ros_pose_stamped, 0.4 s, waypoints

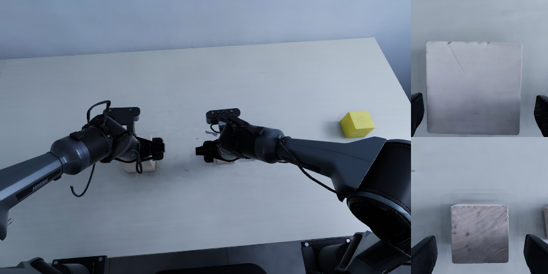R 289 -75 56, 29 -3 -96, 0 -100 3, 79. L 289 164 86, 28 2 -96, 0 -100 -2, 100. Camera 8 3 694, 46 -3 -89, -7 -100 0
right_pose: {position: {x: 0.2892, y: -0.0748, z: 0.0561}, orientation: {x: 0.989, y: 0.004, z: 0.146, w: 0.014}}
right_gripper: {position: 0.0787}
left_pose: {position: {x: 0.2894, y: 0.1641, z: 0.0856}, orientation: {x: -0.990, y: 0.003, z: -0.140, w: 0.009}}
left_gripper: {position: 0.0995}

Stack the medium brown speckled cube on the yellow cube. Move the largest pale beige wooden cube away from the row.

right_pose: {position: {x: 0.2987, y: -0.0764, z: 0.0253}, orientation: {x: 0.989, y: 0.003, z: 0.150, w: 0.006}}
right_gripper: {position: 0.0777}
left_pose: {position: {x: 0.2992, y: 0.1668, z: 0.0539}, orientation: {x: -0.990, y: -0.003, z: -0.143, w: 0.007}}
left_gripper: {position: 0.0998}
